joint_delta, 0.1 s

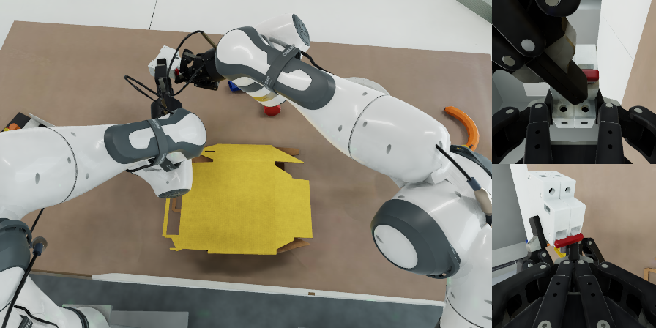R joints 27 33 15 -82 52 142 10, 590 196 204, 6 80 -59, -10 -59 -80, 0. L joints 121 -3 -153 -139 132 117 -64, 622 242 202, 97 22 0, 0 0 -100, 39. Camera 8 1 965, 43 2 -90, 7 -100 2

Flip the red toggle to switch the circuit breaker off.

R499533484554484483507500 L500501497498499500499461
